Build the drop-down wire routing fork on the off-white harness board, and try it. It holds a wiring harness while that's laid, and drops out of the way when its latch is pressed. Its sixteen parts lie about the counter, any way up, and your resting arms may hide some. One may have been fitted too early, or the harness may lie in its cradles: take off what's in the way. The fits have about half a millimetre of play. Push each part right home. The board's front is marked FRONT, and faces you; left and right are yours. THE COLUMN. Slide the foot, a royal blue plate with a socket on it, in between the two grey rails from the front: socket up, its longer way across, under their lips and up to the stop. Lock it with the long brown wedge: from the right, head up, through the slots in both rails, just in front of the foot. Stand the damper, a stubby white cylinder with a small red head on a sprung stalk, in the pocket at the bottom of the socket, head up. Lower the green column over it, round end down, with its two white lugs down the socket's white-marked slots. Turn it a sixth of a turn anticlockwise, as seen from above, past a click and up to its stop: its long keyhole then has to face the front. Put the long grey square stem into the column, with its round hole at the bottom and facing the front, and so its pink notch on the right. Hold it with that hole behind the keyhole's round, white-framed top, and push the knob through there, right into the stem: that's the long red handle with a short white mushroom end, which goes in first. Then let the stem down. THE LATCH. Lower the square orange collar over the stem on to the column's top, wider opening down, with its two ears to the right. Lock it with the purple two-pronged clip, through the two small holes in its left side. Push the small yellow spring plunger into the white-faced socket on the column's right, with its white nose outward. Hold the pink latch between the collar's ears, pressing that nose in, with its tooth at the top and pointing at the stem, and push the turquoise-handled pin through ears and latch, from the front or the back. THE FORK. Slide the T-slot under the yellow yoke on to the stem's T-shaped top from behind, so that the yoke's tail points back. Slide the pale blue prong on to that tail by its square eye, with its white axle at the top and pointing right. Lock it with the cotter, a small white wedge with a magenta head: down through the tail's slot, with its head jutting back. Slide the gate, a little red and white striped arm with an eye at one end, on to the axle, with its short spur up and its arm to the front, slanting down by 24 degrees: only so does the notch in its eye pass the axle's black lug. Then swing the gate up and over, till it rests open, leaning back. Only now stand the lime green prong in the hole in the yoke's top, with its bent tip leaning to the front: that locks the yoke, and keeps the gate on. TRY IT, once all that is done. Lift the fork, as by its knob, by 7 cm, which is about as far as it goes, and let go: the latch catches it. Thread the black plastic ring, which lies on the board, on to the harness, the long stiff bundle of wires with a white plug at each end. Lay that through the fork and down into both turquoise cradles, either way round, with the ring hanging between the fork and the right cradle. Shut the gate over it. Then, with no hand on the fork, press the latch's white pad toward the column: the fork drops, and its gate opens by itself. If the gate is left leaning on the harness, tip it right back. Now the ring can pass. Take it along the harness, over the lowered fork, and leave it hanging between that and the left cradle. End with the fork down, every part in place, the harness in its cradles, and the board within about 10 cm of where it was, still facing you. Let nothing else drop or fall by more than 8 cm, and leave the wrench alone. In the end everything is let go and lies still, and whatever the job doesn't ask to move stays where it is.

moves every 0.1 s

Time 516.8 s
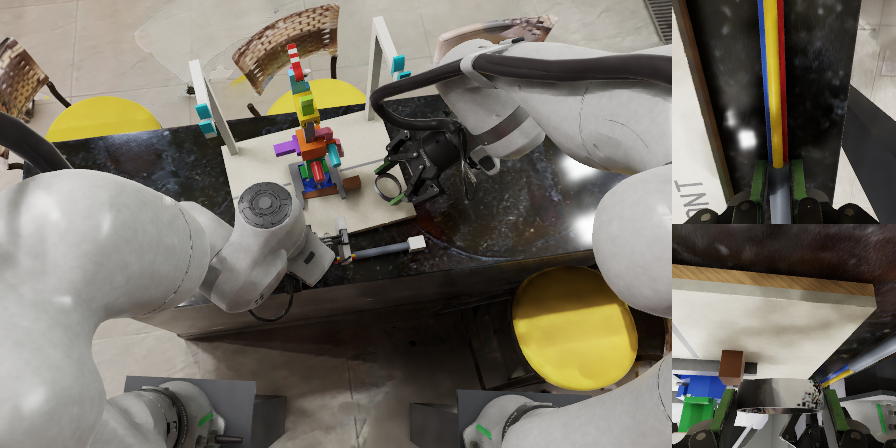C571 R522713341434571476538504408059e575580275 L477730306500600500520500402015e442570257

R507476496515488504490
R508479496517486505490
R510480495518485505490
R510481496518484506490
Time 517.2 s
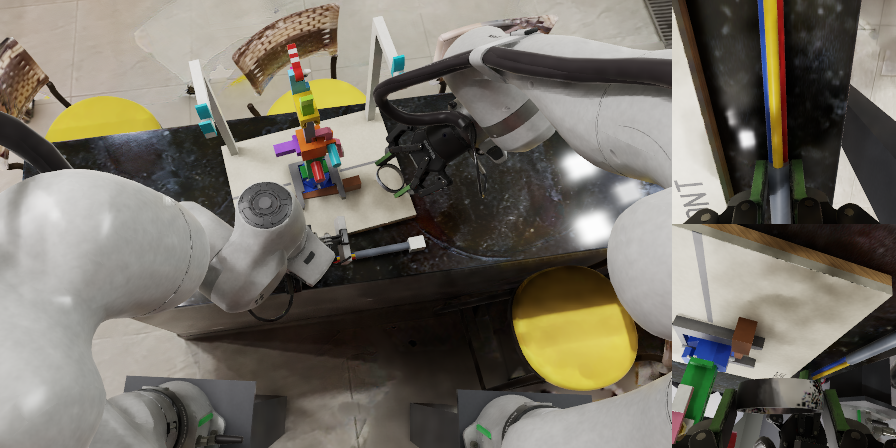C571 R523706342433571478549519415059e576577271 L477730306500600500520500402015e442570257

R510481496518484506490
R510482497519483506490
R511482498520482505490
R511482498521481505490
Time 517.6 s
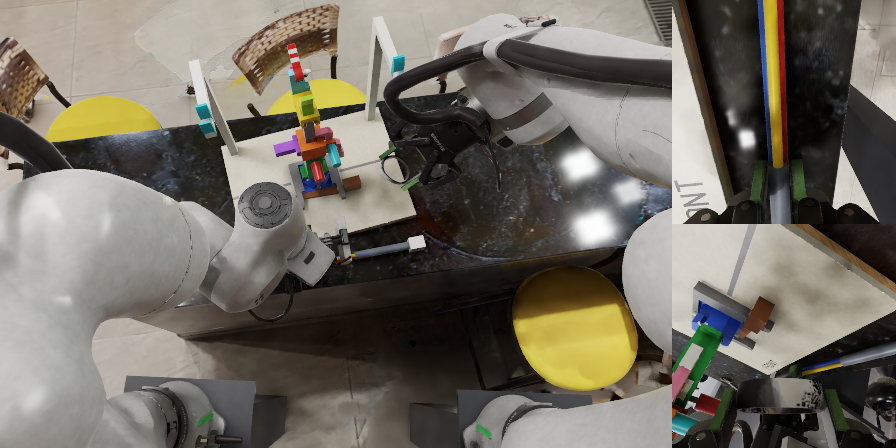C571 R525700344433571479560536429059e576575267 L477730306500600500520500402015e442570257

R510481499522481506490
R510481499522481506490
R510481500522481506490
R510481500522481505490
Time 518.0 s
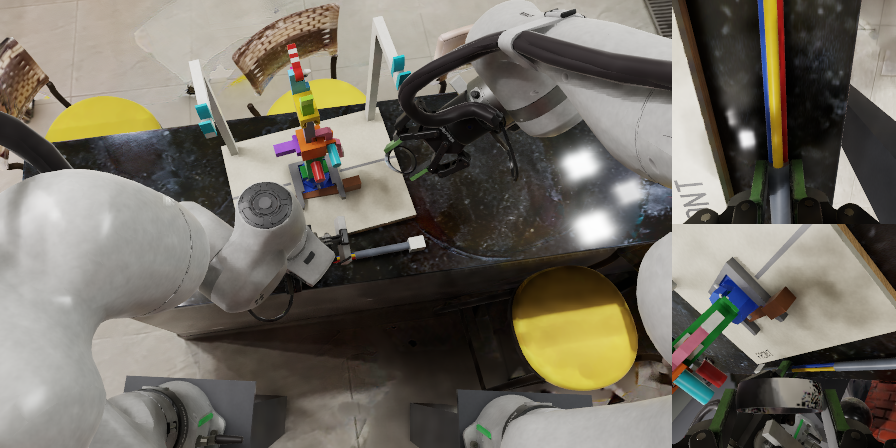C571 R527693345432571481569553450059e577573263 L477730306500600500520500402015e442570257

R510481501522481505490
R510481502522481505490
R509481502522482505490
R509481503521482504490
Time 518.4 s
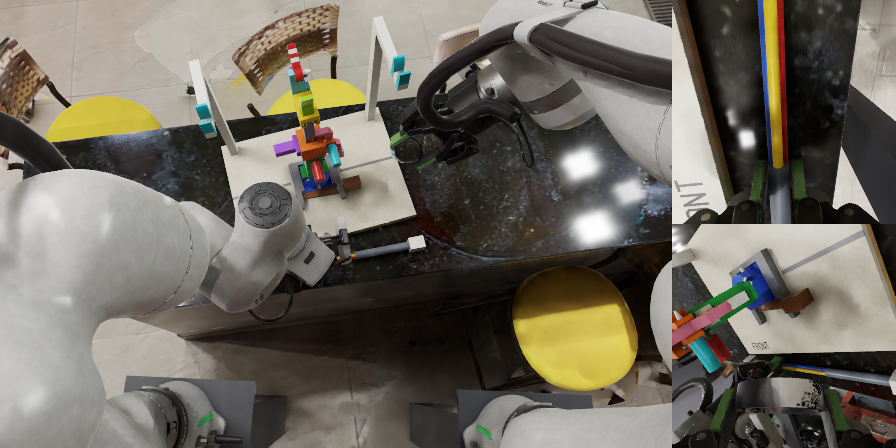C571 R529687347432571484573564474059e578571259 L477730306500600500520500402015e442570257

R509482504520482504490
R509482505520482504490
R509481507521483504490
R509480508521482504490
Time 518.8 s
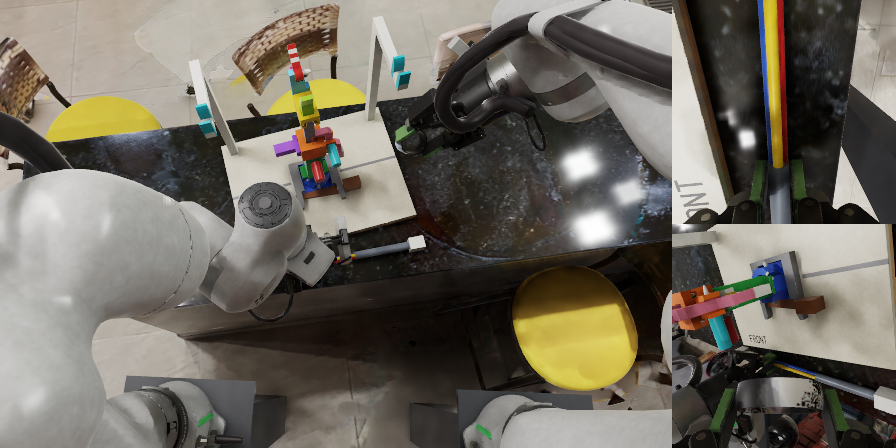C571 R531681348431571485572569498059e578570256 L477730306500600500520500402015e442570257

R509479509521482504490
R509478510522481504490
R510478510522481504490
R510478511522481504490 L500486501
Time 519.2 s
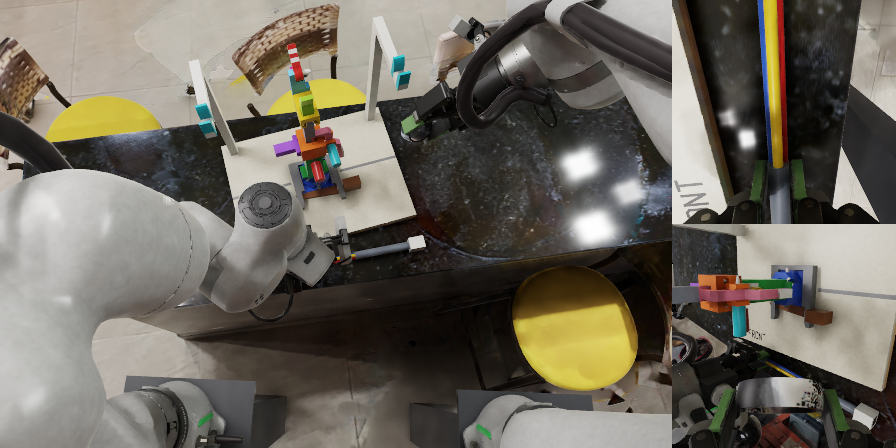C571 R532674350431571487567570524059e578569254 L477730306500600500520500402015e441569256

R510478511522481504490 L500472501
R510481510520483504490 L497457503
R509483509519484503490 L495446504500500501490
R508486508516486503490 L493444504
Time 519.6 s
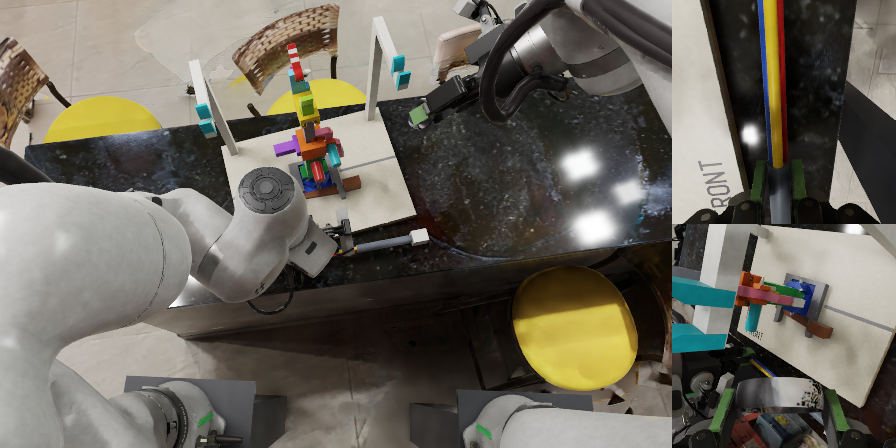C571 R534668352430571489559566546059e578568252 L478721308499600499520499402015e436567250

R507487508515487502490 L490443505501500503490
R507488509515487502490 L487444505501500504490
R508488509515487502490 L487445506501499505490
R507492507512491502490 L490460504501499503490
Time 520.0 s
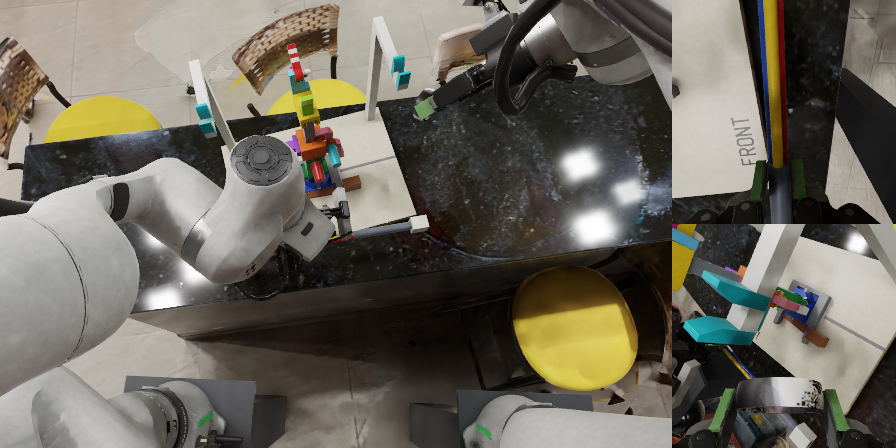C571 R535664354430571490552561560059e579568251 L476706310495600500519500402015e427565238

R507492507512491502490 L490461505501499503490
R507491507513489502490 L489460505501499504490
R507488509515488502490 L488454508501499505490
R506491508512490502490 L491463506501499503490
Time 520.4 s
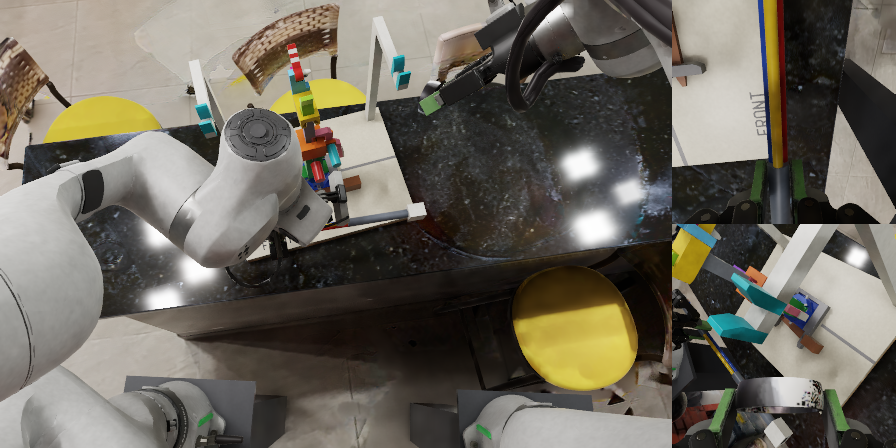C571 R536661355430571491546555570058e579568251 L473696313492600500519502402015e423565231

R507490508513490502490 L491461506501499503490
R507490508514489502490 L490459506501499504490
R508488509515487502490 L489454508501499505490
R508487509516487502490 L490450510501499505490
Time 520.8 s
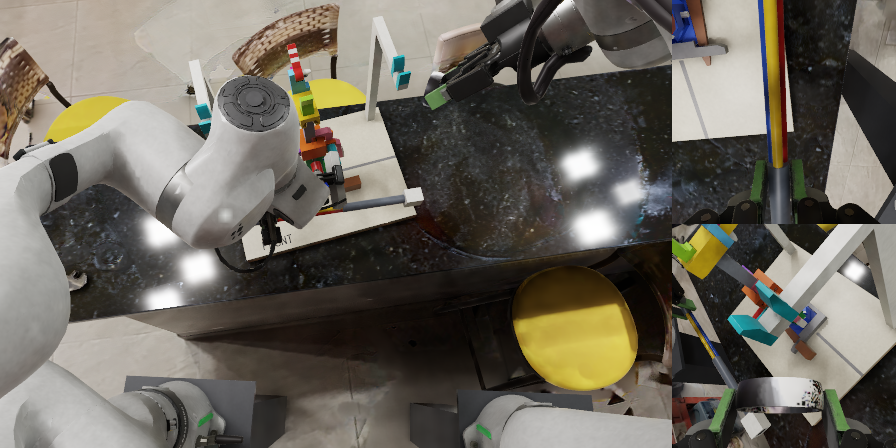C571 R537658357429570492538548579059e579568250 L471684316488599501520503402015e420566226

R509487510517486502490 L491448510502499505490
R509487510517486502490 L493449510502499505490
R509488510516487502490 L495449509502499505490
R508488510516487502490 L498449508503499505490
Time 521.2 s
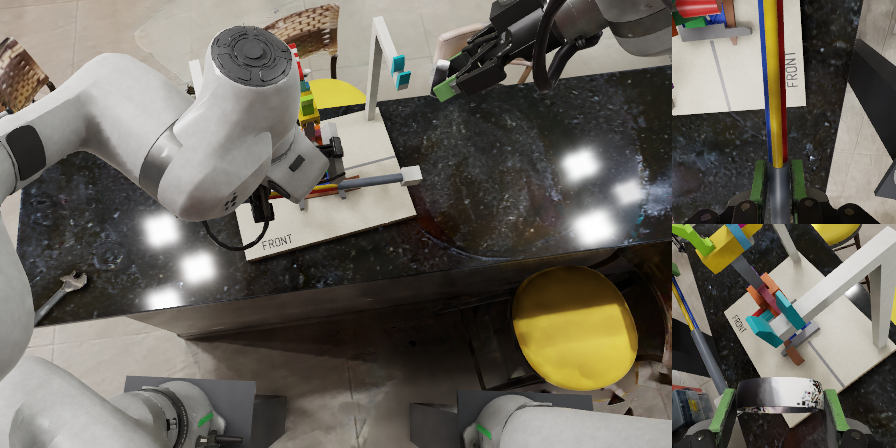C571 R539653359429570493527537589059e579568250 L469670320484599503520506402015e418567223

R508489510516487502490 L500449509503499505490
R508490510515488502490 L503449511504499504490
R508490510515488502490 L505450513505498502490
R508490510515488501490 L506451514505498501490
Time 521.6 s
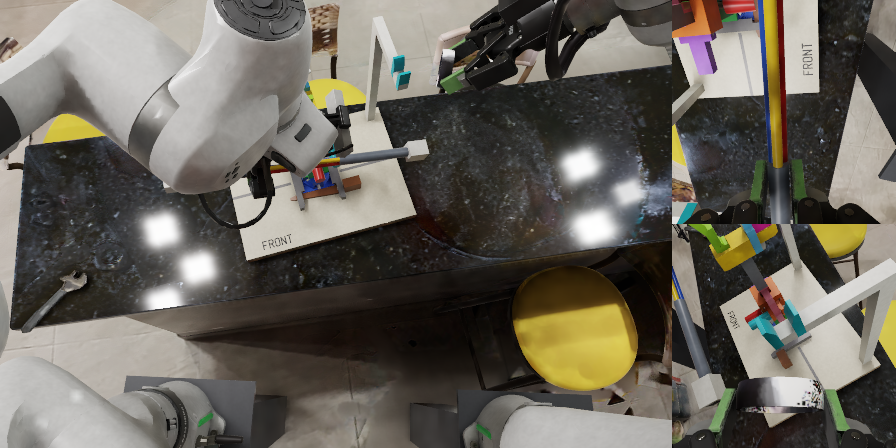C571 R540650361428570494517526595058e580568250 L470655325481598507520511403015e418567222

R508490511515488501490 L504455520506498500490
R508490511515488501490 L502458525506498499490e506499500
R507491511515488502490 L501462527506498498490e507499503
R508490511516487502490 L500467532506498497490
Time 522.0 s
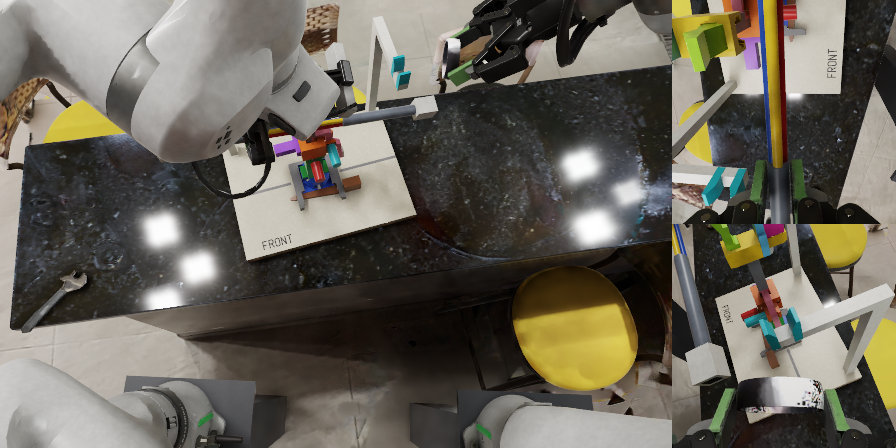C571 R542646362428570495507514599058e580568250 L471643332483597515524518405015e419567221

R508489512517485502490 L501471537505499497490
R507491511515487502490 L501479532504500497490
R506493512515488502490 L502492535504501496490
R505495512514488502490 L502503535504501496490
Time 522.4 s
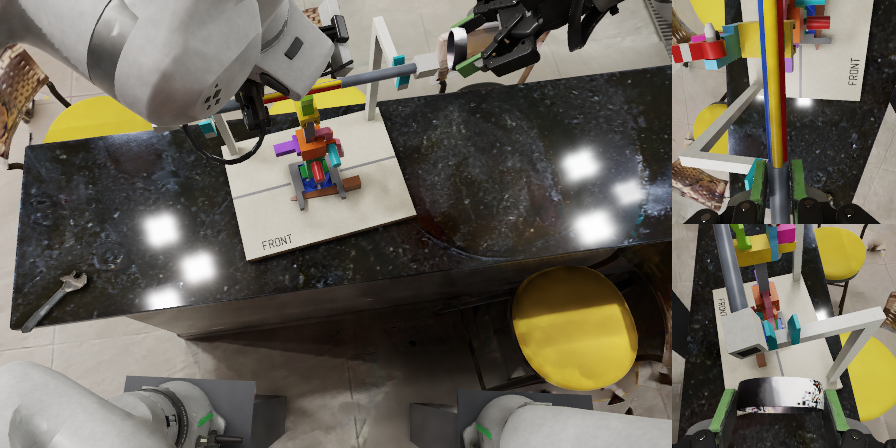C571 R543643364428569496496502600059e580568250 L471637341486597519527523406015e421566224

R505496512514489502490 L501509534505501495490
R504497511512490502490 L501509530504501496490
R503496512515488502490 L501505521503502497490
R502494513518485502490 L501502512502502498490
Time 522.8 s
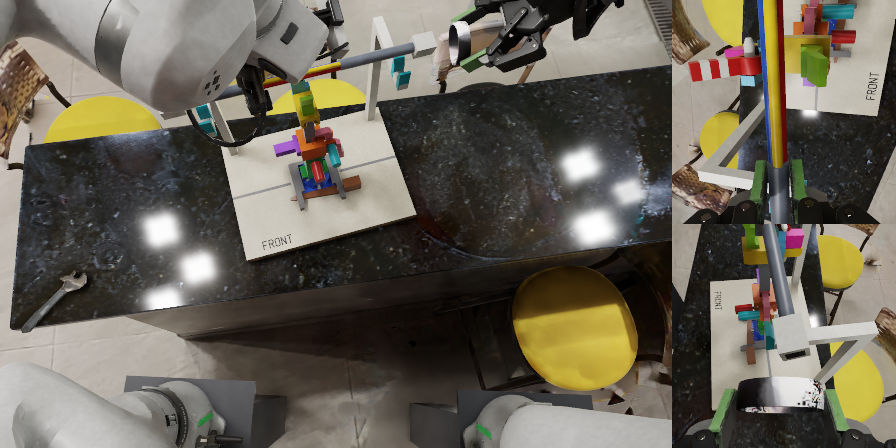C571 R543640365428569497487491599059e580568250 L471640348488597522529525407015e422566227

R499495512516486502490 L501499507501503499490
R496497511513489502490 L501498505
R493500510510492502490 L501498505
R490501509509493502490 L500498505
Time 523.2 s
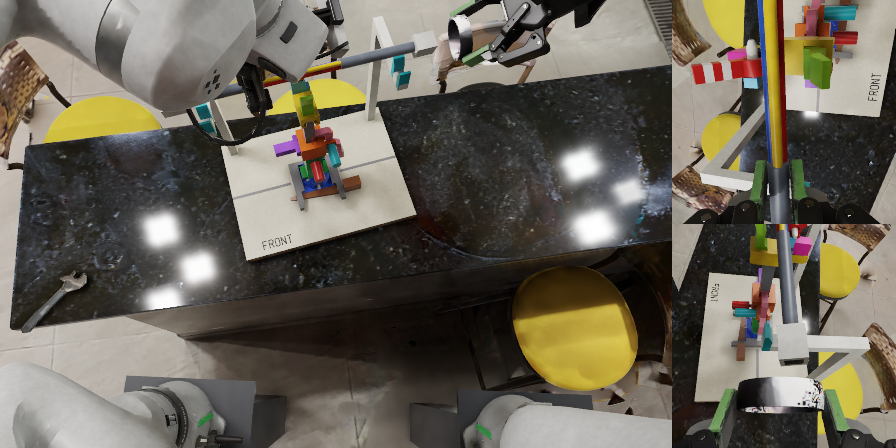C571 R543639365428569497478481596058e580568250 L471640348489597523528525407015e422566228

R488502509508494502490 L500498504
R488501509508495502490 L501499503
R491501510507496502490 L502500501
R494501511506498502490 L502500500
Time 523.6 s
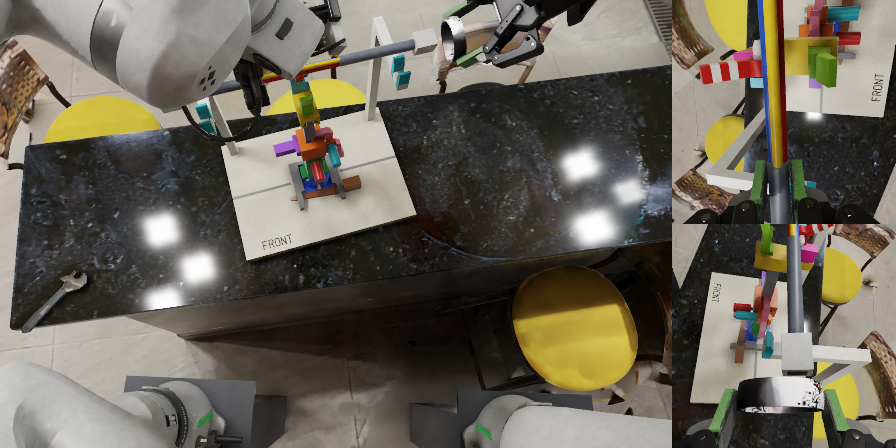C571 R540639365428569496474479594058e580568250 L471639349490597523526525407015e422566228

R496501511505499502490
R496502511505499502490
R496502511505499502490
R496502511505499502490
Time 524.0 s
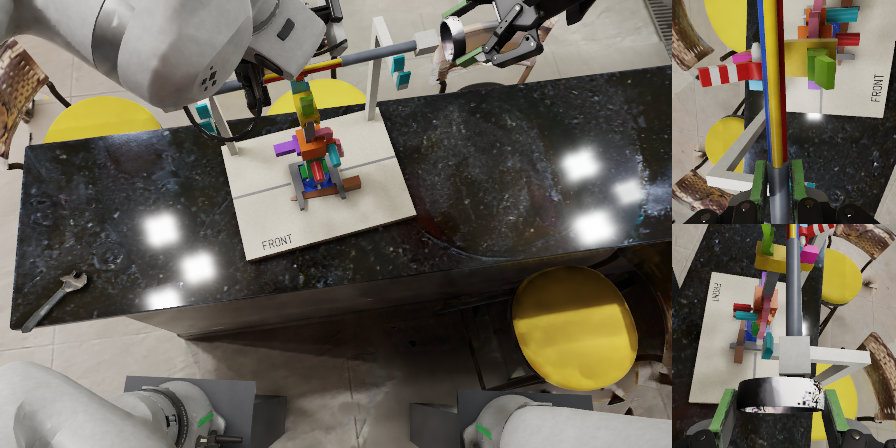C571 R540638365428569496473478594058e580568250 L471639349490597523526525407015e422566228

R497502511505499502490
R498502510503500501490
R500502507
R501501504
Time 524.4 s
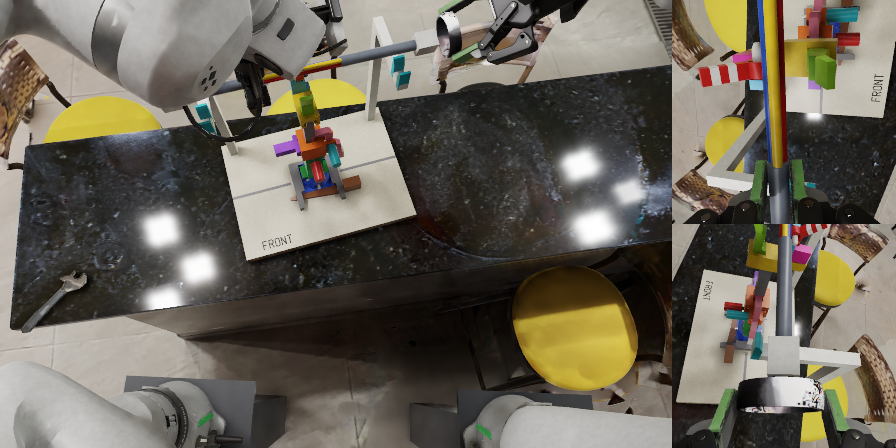C571 R539639367427568498473474593058e580568251 L471639349490597523526525407015e422566228

R501500502
hold
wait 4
R500503500499500501490
R500506500499500503490
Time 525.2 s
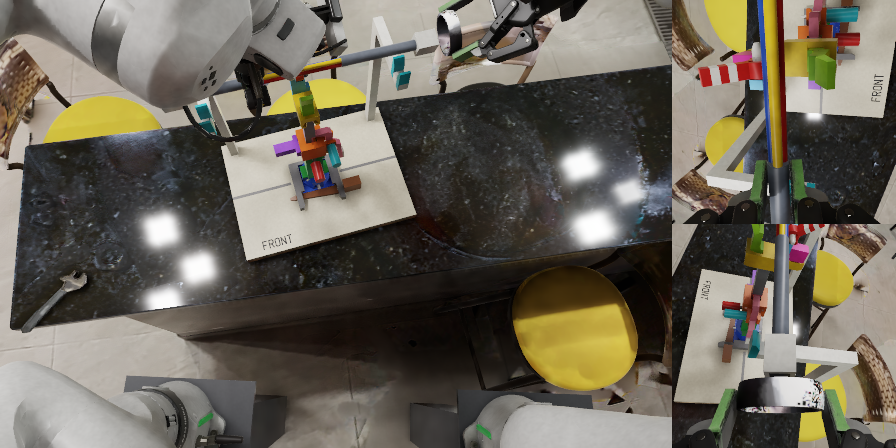C571 R539639368427568498474474593058e580568252 L471639349490597523526525407015e422566228

R500508501498499504490
R500510501498499504490
R500508499498499503490
R500504498
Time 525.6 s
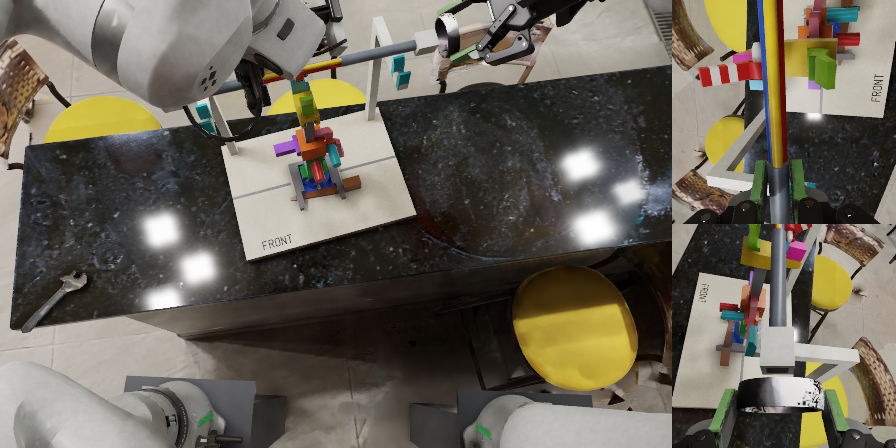C571 R539642369425566498475475593058e581569254 L471639349490597523526525407015e422566228

R500501497
R500499497
R500498497
R500498497
R500498497
R500498497
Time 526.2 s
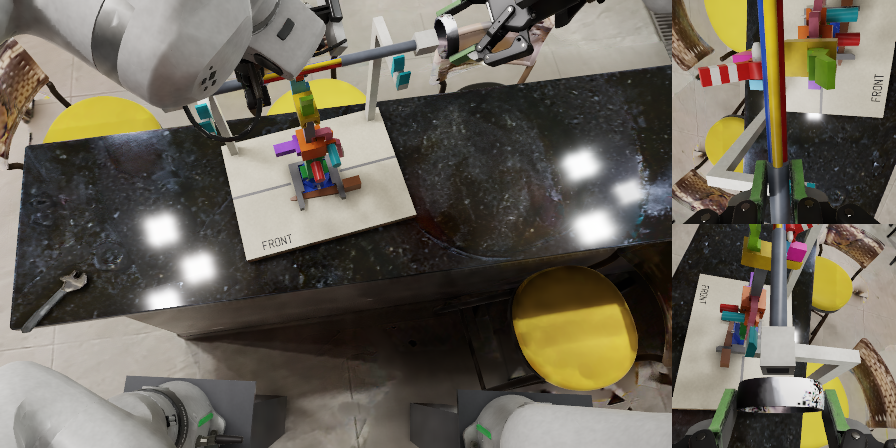C571 R539642369424565497475475593058e581569254 L471639349490597523526525407015e422566228

R500499497
R501499498
hold
hold
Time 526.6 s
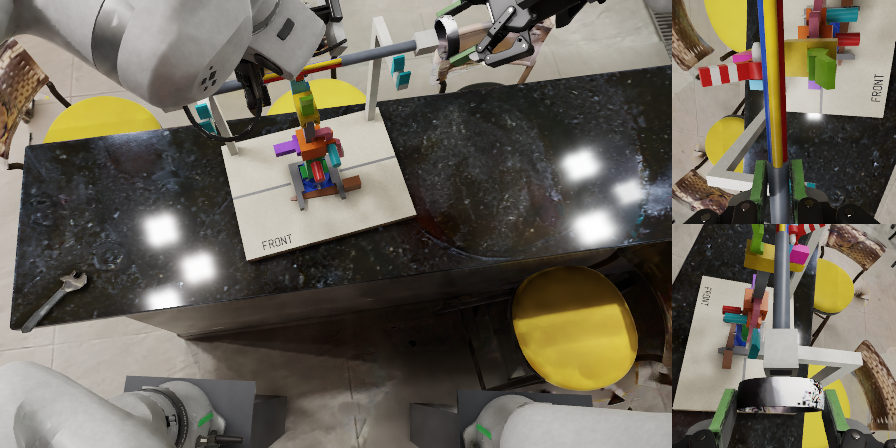C571 R539642368424565496474475593058e581569254 L471639349490597523526525407015e422566228

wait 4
R499498499
R499497499501500499490
R500495498501500498490
R500494497
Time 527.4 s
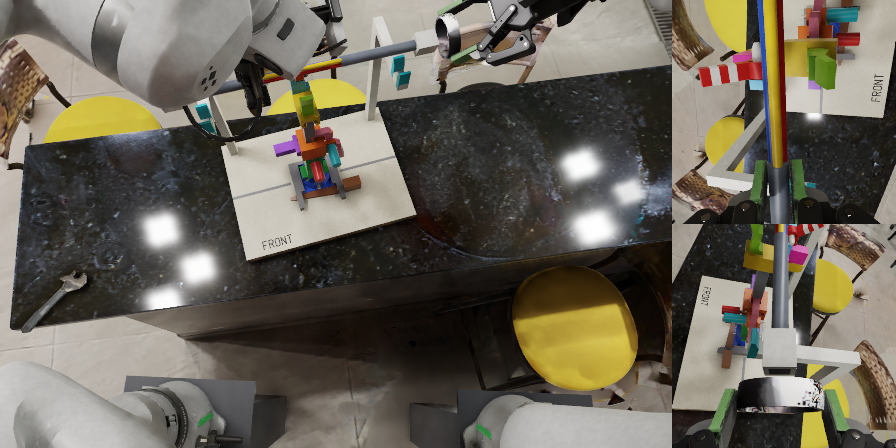C571 R539641368424565497474475593058e581569254 L471639349490597523526525407015e422566228

R499494496501501497490
R499494495501501496490
R500496495500501496490
R500498495500501496490
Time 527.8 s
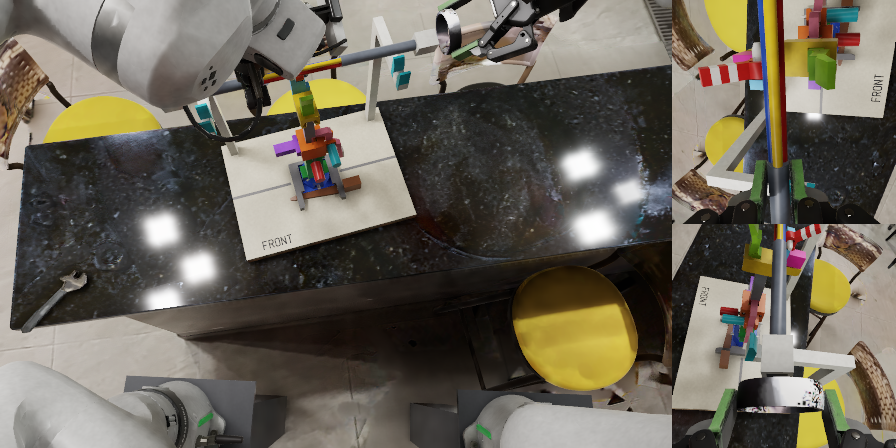C571 R539639368424565497474473593058e580569253 L471639349490597523526525407015e422566228

R500501496499501496490
R499502496499501496490
R498503495499501496490
R498503495499502496490
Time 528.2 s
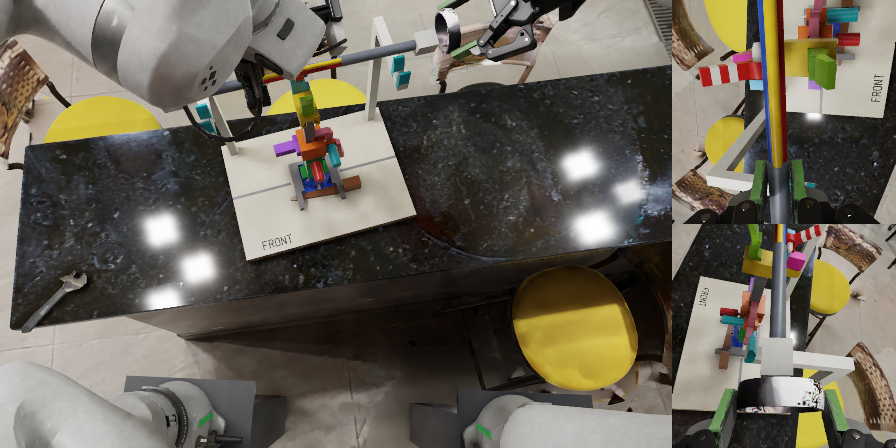C571 R538638368424565497473473593058e580569253 L471639349490597523526525407015e422566228

R498503495499502496490
R498503495499502496490
R497503495499502496490
R497503495498502496490
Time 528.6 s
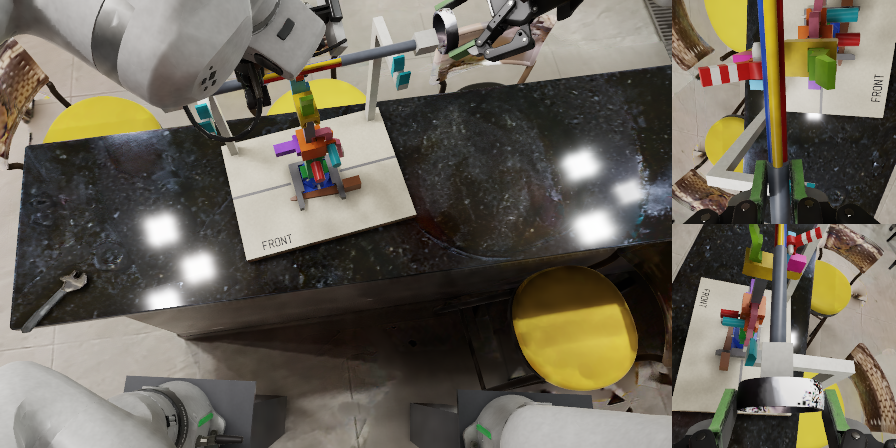C571 R538638368424565497473473593058e580569252 L471639349490597523526525407015e422566228

R497504495499502497490
R497504496499502497490
R497505496499502497490
R495505495499502497490
R496505495499502497490
R496505496500502497490
R497505496500502497490
R497504496500502497490
R497504496500502497490
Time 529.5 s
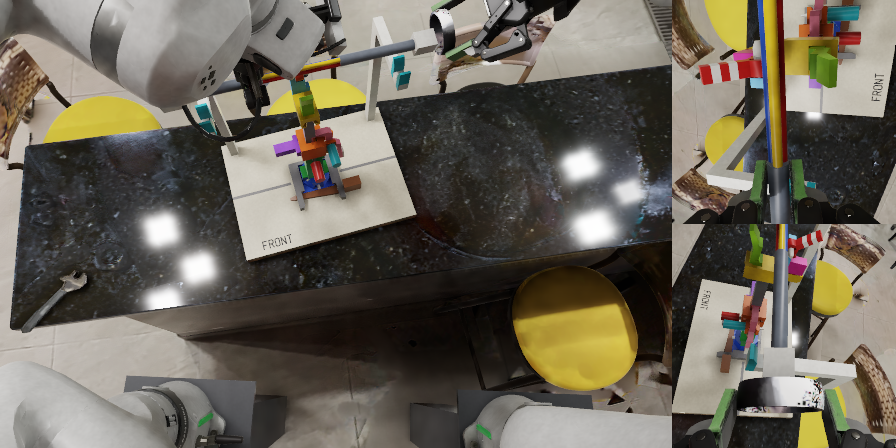C571 R537638367425566497473474593058e580568252 L471639349490597523527525407015e422566228

R497505496500502497490
R497504496499502497490
R497503496 L502500500
R498502497 L503500501
